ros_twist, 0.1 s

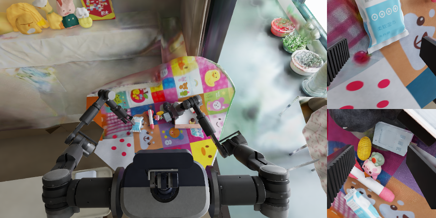R 599 -35 109, 32 28 -90, -74 -52 -42, 56. L 534 255 85, -18 -38 -91, -36 -83 42, 72. Camera -98 -9 1417, 49 1 -87, -1 -100 -2

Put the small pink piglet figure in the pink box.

right_twist: {linear: {x: -0.040, y: 0.084, z: 0.017}, angular: {x: 0.31, y: 0.13, z: -0.54}}
right_gripper: {position: 0.058}
left_twist: {linear: {x: 0.000, y: 0.000, z: 0.000}, angular: {x: 0.00, y: 0.00, z: 0.00}}
left_gripper: {position: 0.074}
